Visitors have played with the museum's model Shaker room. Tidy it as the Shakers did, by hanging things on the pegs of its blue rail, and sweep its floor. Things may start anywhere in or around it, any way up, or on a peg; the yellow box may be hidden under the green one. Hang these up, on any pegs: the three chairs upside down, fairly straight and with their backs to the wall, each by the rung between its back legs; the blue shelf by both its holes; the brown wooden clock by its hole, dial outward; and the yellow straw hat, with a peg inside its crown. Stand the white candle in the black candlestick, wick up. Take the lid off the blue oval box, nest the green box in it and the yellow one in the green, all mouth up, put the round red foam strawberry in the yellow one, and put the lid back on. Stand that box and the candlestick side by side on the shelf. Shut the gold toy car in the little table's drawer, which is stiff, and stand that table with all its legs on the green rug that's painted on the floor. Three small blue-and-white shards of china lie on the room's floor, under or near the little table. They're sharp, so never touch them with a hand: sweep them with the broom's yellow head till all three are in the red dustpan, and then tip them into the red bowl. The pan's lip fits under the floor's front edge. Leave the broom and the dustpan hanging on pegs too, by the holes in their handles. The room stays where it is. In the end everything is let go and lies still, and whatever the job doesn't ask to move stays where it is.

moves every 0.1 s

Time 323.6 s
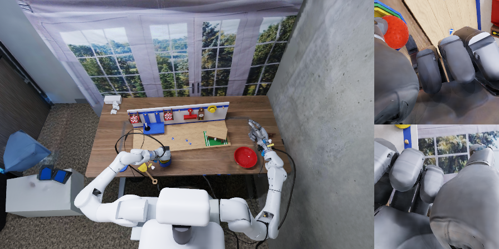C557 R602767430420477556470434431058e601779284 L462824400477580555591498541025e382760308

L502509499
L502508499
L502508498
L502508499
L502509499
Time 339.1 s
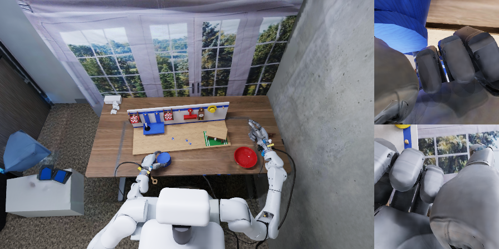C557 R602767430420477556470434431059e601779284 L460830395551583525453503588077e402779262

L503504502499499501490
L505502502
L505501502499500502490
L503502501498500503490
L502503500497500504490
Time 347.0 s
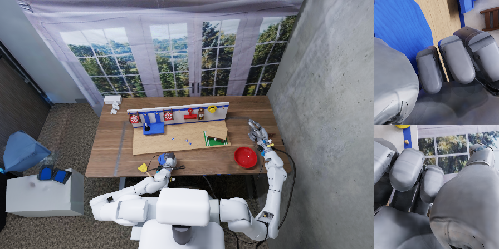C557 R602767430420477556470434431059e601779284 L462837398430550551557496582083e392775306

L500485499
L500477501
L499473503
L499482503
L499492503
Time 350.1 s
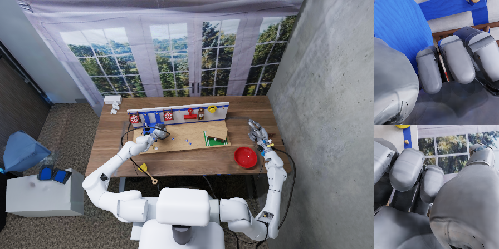C557 R602767430420477556470434431059e601779284 L446815447447548570578495562083e387757327

L498499512501502499490
L499502511
L497502511500502500490
L499501510
L500501509
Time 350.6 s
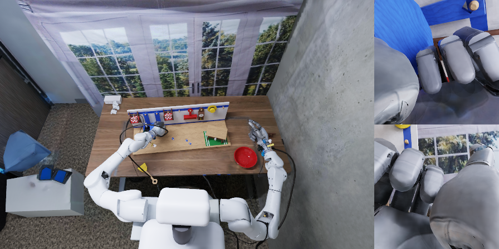C557 R602767430420477556470434431059e601779284 L445815452449548572580495560083e388757330

L500501507500501500490
L500501507
L500501507500502500490
L501500505
L501500502
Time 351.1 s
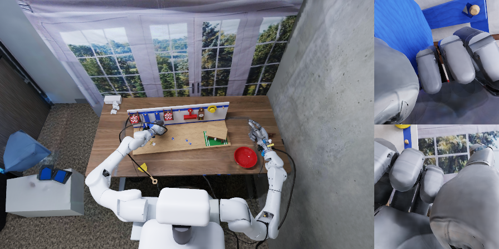C557 R602767430420477556470434431059e601779284 L444816455451547573581495558083e389757332

L502500501
L502501500
L503501500
L503501500
L502500500
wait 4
L501502503
L501503505
L500504506
L501503506
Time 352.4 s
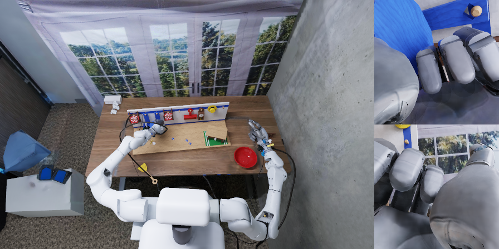C557 R602767430420477556470434431059e601779284 L444817457451548573581495558083e390757333

L500504507
L501504507
L501504506
L501503505
L501505504
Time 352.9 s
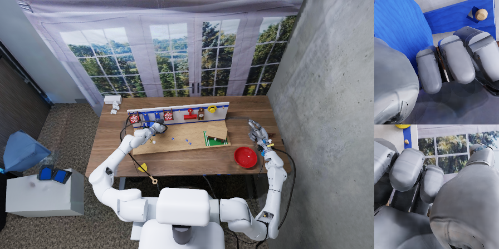C557 R602767430420477556470434431059e601779284 L443819460451548573581495558083e392758335

L501507503
L501508502
L501507501
L501504500
L502502500
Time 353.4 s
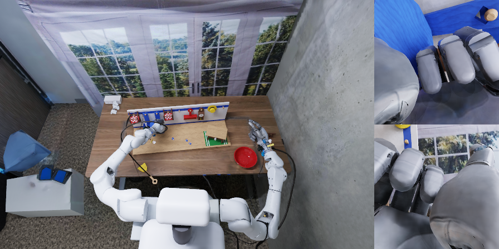C557 R602767430420477556470434431059e601779284 L443821461451547573581495558083e393759335

L502501499
L501501499
L501502499
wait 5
L501501499500500499514
L501501499500500499513
L500501499500500500511
hold
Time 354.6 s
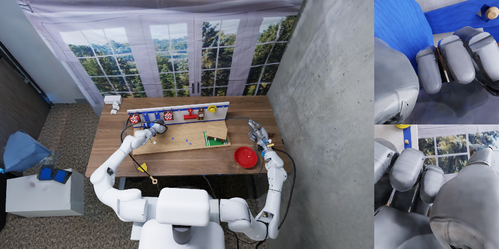C557 R602767430420477556470434431059e601779284 L444821461451548573581494558091e393759335

hold
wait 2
R488507505498501502500 L499499501
R475513509496502504500 L498499502
R477510506497500504500 L498499502
R476508506497500503500 L503496496
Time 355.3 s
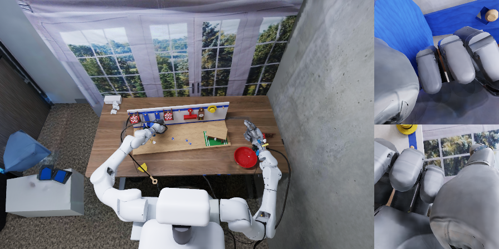C557 R595771432423477559471430435059e598782285 L444821461451547573581494558091e393759335

R473511510495502504500 L508492490
R464515511494502505500 L509491487
R464514511494502505500 L508492487499498500500
R463513510494502505500 L508492487498495500500
R463513510495502505500 L510491487498495500500
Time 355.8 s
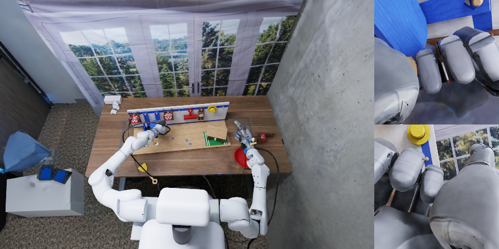C557 R581779438428478566473421444059e591787288 L447817455447549570578495562091e392759333

R475507507497500504500 L508493492499497499500
R475507507496500504490 L508493493499494498500
R473510510495503504490 L506491491497490498500
R463513510494502505500 L512488489497490497500
R474507506496500504500 L509491494499494498500
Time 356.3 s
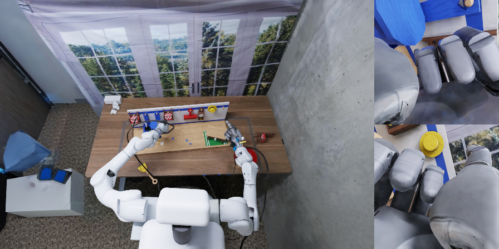C557 R568785443432479570477415452051e582791292 L450812450439552560569496573091e394761333

R475506506496501504494 L507490492498494497500
R472510509495503504493 L504487488497490495500
R461512510494501505500 L506481488498489494500
R474506507496500503500 L505488492499494496500
R475506507496501503494 L502487491499495495500
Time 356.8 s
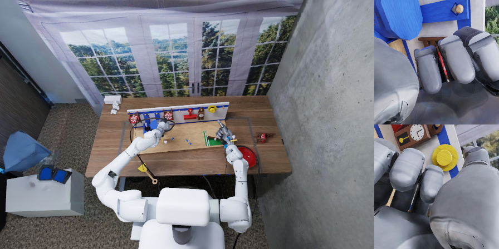C557 R556790446436482574481410461042e574793297 L452806445436559548557495582091e395763333

R472511509494503504494 L498483487498493493500
R462513510493502506500 L496477486498491492500
R475506507496501504500 L495485492499494495500
R475506507496501503493 L493483493500496494500
R472511509493503504493 L489479489500495491500
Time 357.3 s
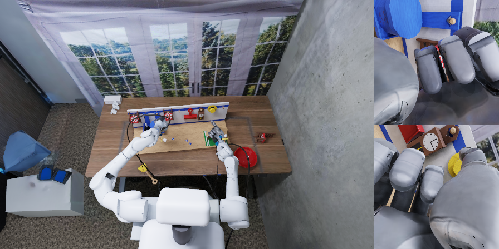C557 R544796451441486579485405472031e565795303 L450798439440569539547491588091e392762330

R462512510492502505500 L485473489501493490500
R474505507496501504500 L489484493501495494500
R476505507496501504500 L486484492502496494500
R473511509493503504500 L482479487502496491500
R463512511492503505500 L476472486503495490500
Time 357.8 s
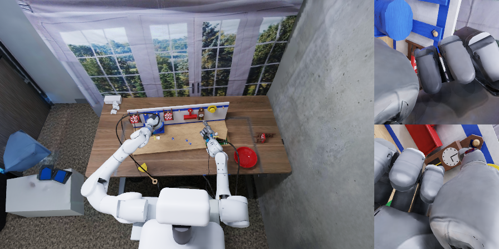C557 R531802455445492583491402484030e554794309 L444786435449578536537482591091e385758321

R474506508496501503500 L483483490502497495500
R477507509496501503500 L480488490503499497500e484482474
R477514513494502504500 L476486487505500494500
R468515514493501505500 L466482486506499495500
R479508510495501503500 L476492488503499498500
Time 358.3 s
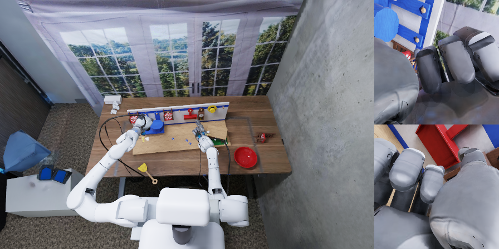C557 R519809460448497585497400494030e545791317 L433777430456579542533471590091e378751306

R484505511497501503500 L475497488504500499500e500509468
R486506514496502503500 L472496486508502499500e504518460
R483507516495502504500 L463495485509501498500
R488502512497501503500 L474501488505500499500
R495500505 L473502488507499499500
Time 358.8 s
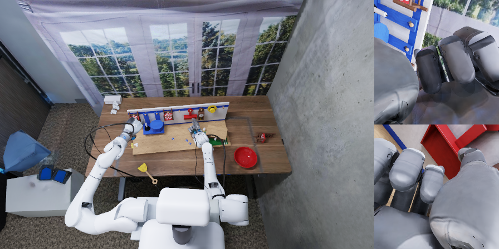C557 R513812466450499587501400500030e541787323 L420773425458573554535458584091e379757289

Re507501502 L470501486512500500500
Re508501502 L468504485511499499500
L469508485512498499500
L470508487514496500500
L477510489509496499500
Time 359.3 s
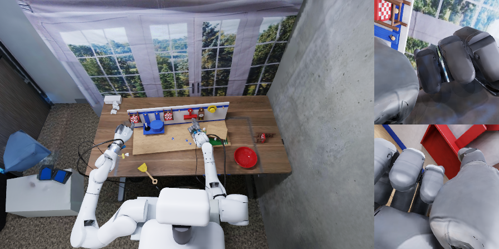C557 R513812466450499587502400500030e543788324 L406774420456558569534440572091e387767272

L482510491508497500500
L484507494509497501500
L486510494507497499500
Re506501501 L489508495506498499500
Re507501501 L492506497504498500500
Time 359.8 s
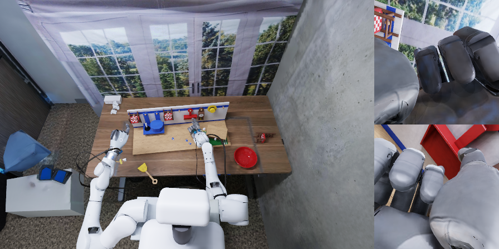C557 R513812466450499587502400500030e544788324 L399776418453547575532430564091e393771265

L494505498503498500500
L495503498504499500500
L493504498504498500500
L493506498504498500500
L494505498504498500500
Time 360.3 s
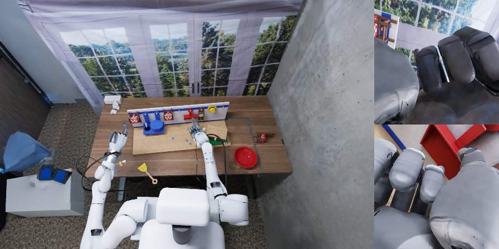C557 R513812466450499587502400500030e544788324 L395777417450541576531426560091e396774263

L496504499
L499501500
L500500500
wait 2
R499500502501495500500
R498500503501490499500
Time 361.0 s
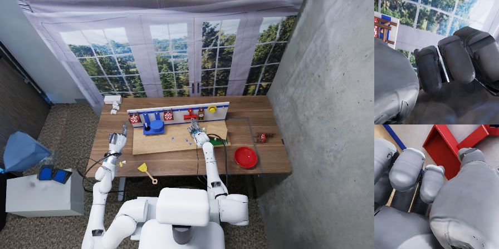C557 R511812466446499584502400500030e547787326 L395778417450540576530425559091e397774263

R502501505500487499500
R502499507500485499500
R504498507500484499500
R503498506500483499500
R503498506500486499500
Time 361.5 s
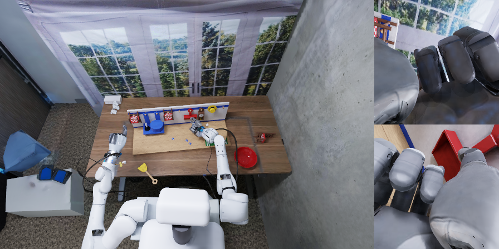C557 R510813467424500565501400501030e558783335 L395778417450540576530425559091e397775263

R504497505500489499500
R502497503500494500500
R501499502
hold
hold
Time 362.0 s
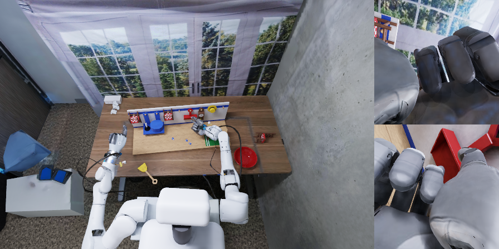C557 R511812469420500559501400501030e562779340 L395778417450540576530425559092e397775263

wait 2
R490499505
R482499511
R484498508
R487498507
R489500508
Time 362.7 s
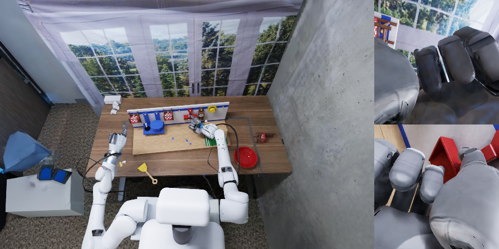C557 R506812472419500559501400501030e560776343 L395778417450540576530425559092e397775263

R490498506
R495498506500499500479
R498500508500500500479
R499499506500500500488
R499499502
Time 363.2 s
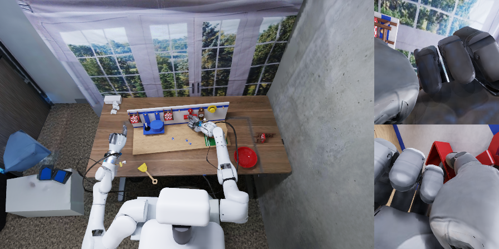C557 R504812475419500559501400501001e559773346 L395778417450540576530425559092e397775263

hold
hold
hold
R499499499498500500500
R499499498497500500500
R500498498496500500500
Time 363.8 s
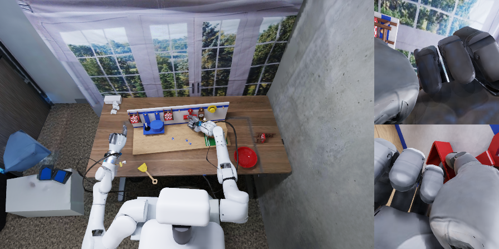C557 R504812475419502559500400504001e558772347 L395778417450540576530425559092e397775263

R500498498496500500500
R500498499496500500500
R500498499497500500500
R501498498497500500500
R501498498496500500500
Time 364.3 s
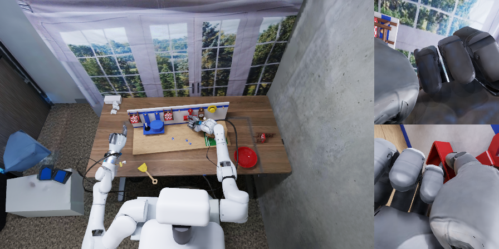C557 R504812473419507558500401511001e557770349 L395778417450540576530425559092e397775263

R500498498496500500500
R500498499496500500500
R500498499496500500500
R501498499497500499500
R501498498497500500500
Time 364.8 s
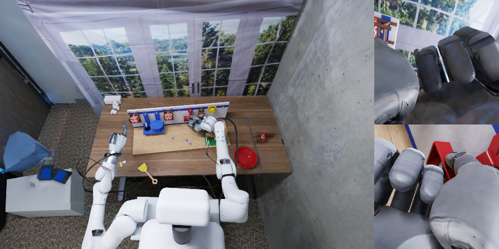C557 R504812472419512557499402518001e556768351 L395778417450540576530425559092e397775263

R500498498496500500500
R500498498496500500500
R500498499497500500500
R500498499497500500500
R500498498496500500500
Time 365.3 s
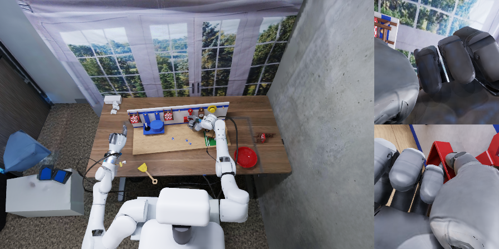C557 R504811471419516557498403524001e556765353 L395778417450540576530425559092e397775263

hold
hold
hold
hold
R501500498
R501500495
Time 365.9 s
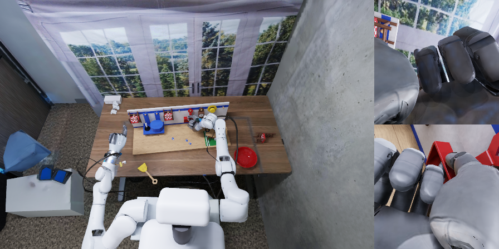C557 R504810471419516556498403526001e556764354 L395778417450540576530425559092e397775263

R501501494
R501503495
R502502495
R502503494
R503504494e541496500
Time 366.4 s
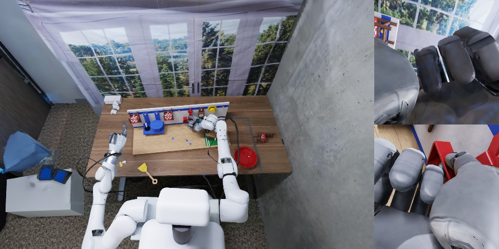C557 R503809469418512556503403525001e559766352 L395778417450540576530425559092e397775263

R505506494499501496500e536495501
R506511495500499493500
R501507497500499497500
hold
R502500501
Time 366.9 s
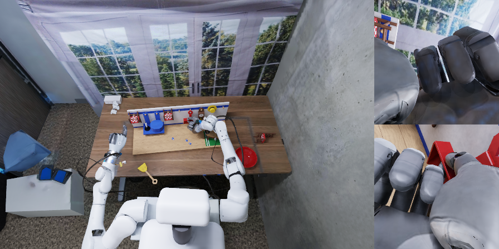C557 R504811467419516556499403526001e567765352 L395778417450540576530425559092e397775263

R502500501
R502500501
R502500501
R502500501
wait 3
R500498499
R500496499
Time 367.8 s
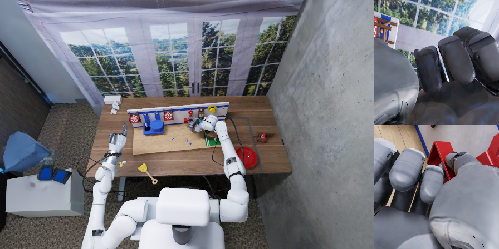C557 R504810467419516556499403526001e568765352 L395778417450540576530425559092e397775263

R501496499
R501497499
R501498498
R501499498
R501500497
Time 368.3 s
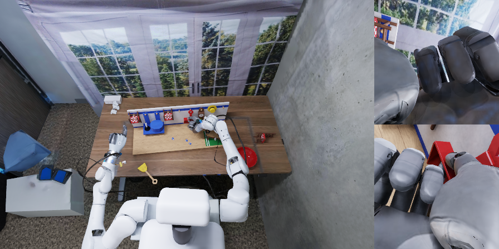C557 R504808467419516556499403526001e572764352 L395778417450540576530425559092e397775263

R501500496
R501500495
R501501495
R501501494
R501501494e513496499
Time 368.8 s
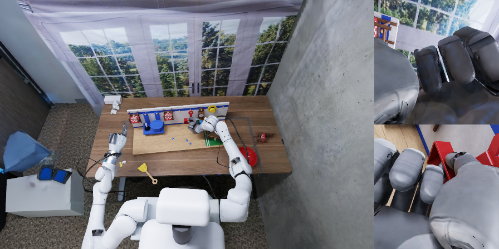C557 R504808464419515557500403526001e576763351 L395778417450540576530425559092e397775263

R502502493e514496498
R502502493
R500501494
R500502493
R502503493e515493499
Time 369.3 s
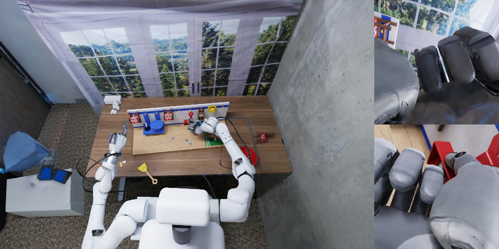C557 R504808461419515556500403526001e580763350 L395778417450540576530425559092e397775263

R502502494e517489500
R503502497
R500501498
hold
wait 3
R501500495505498501500
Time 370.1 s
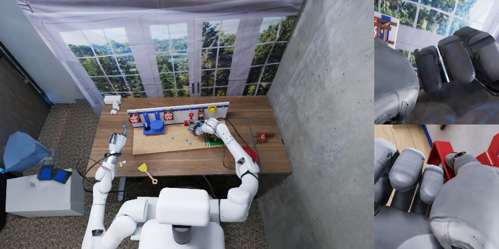C557 R505808460419515556499403524001e585761348 L395778417450540576530425559092e397775263

R503499491510496501500
R507502483513495502500
R508501479516495502500e532508471
R510502475517495502500e532506467
R510504471517494501500
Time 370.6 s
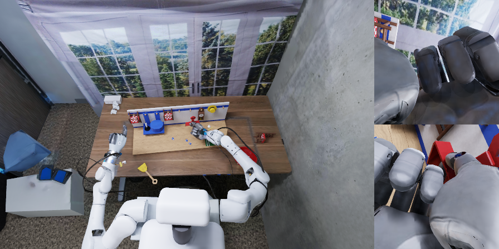C557 R508805453414497550500400495001e597764336 L395778417450540576530425559092e397775263

R510505469516494500500
R510504470516494500500
R511502472517495500500
R511503473517496500500
R511504472517496499500
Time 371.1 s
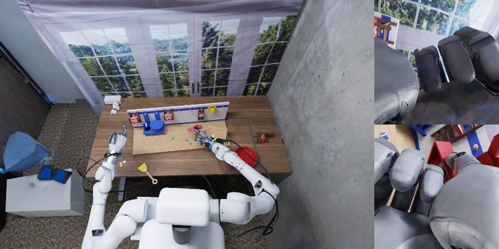C557 R513803440409483538501408462001e606766320 L395778417450540576530425559092e397775263

R510505472517496498500
R510506472516496498500
R509506473516496498500
R510506475517496497500
R510507476517497496500
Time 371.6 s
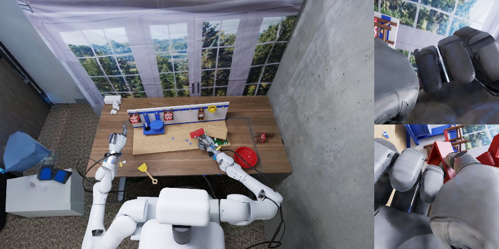C557 R517803427405478523501426433001e609768310 L395778417450540576530425559092e397775263

R510507476517498495500
R509507476516498495500
R507507478516498495500
R506506479517498495500e491514488
R505506479517499495500e490514489
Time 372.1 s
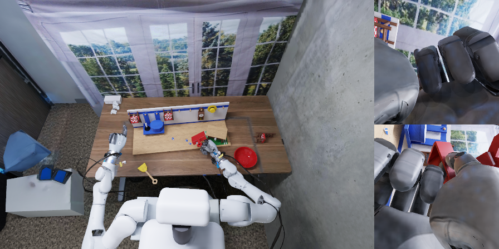C557 R520803415402483512498452413001e607772304 L395778417450540576530425559092e397775263

R507506481517500494500
R505506482517500493500
R503506482516500493500
R503506483515501492500
R503506484516502492500
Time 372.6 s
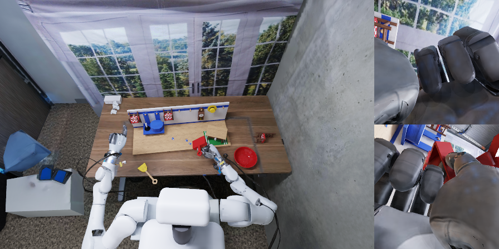C557 R520805405400495507494482402001e603777302 L395778417450540576530425559092e397775263

R502505486516502491500
R501505488515502491500
R502504489515502490500
R500505489515503490500
R500506491515504490500
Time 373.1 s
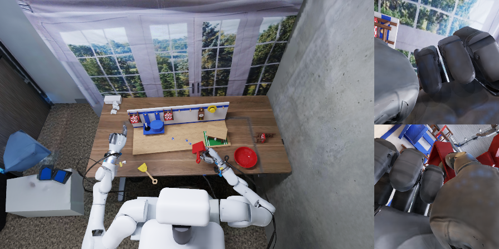C557 R519808397401513511491512401001e601779300 L395778417450540576530425559092e397775263

R500506492515504490500
R500506493514504489500
R500507494514505489500
R498508494514505488500
R497508495513506488500
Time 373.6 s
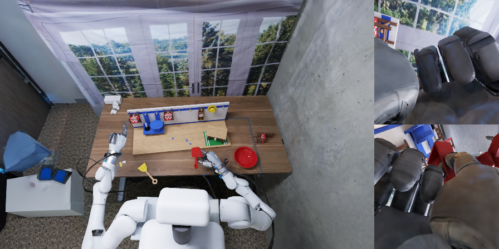C557 R517813393408532522491539408001e601780295 L395778417450540576530425559092e397775263

R496508495512507488500
R495508495511507487500
R495509495510507487500
R495508495510507486500
R494509495509507485500
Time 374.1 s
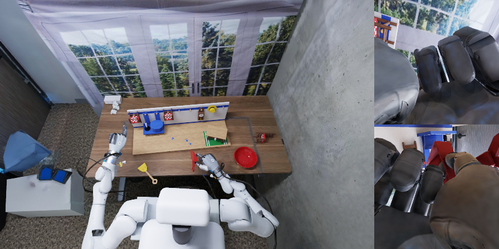C557 R514819391423549540494558419001e601779286 L395778417450540576530425559092e397775263

R494507496508508485500
R494507496506508485500e496500474
R493507496506508485500e494501474
R494505498505509486500
R494505498504510485500
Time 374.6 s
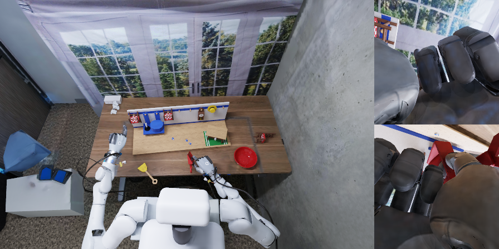C557 R511824391448564556503567426001e599779275 L395778417450540576530425559092e397775263

R494504498504510485500
R493504497502509486500
R494504497501509485500
R494503498501509485500
R494502499500509486500
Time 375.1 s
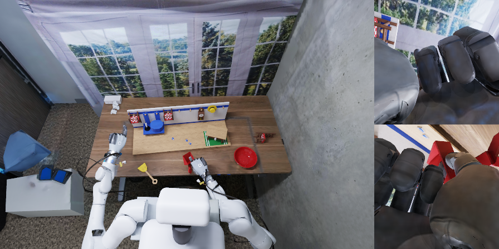C557 R510827391480574564512567427001e593781268 L395778417450540576530425559092e397775263

R494502500499510486500
R495502501498510485500
R494502502497509486500
R495501505497509486500
R496501506497509486500
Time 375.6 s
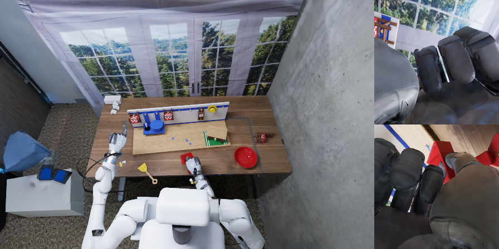C557 R510830392514578561518558421001e582788267 L395778417450540576530425559092e397775263

R496501507495508486500
R496503507494508485500
R496501509494508486500
R495503510493508486500
R497502511492507486500
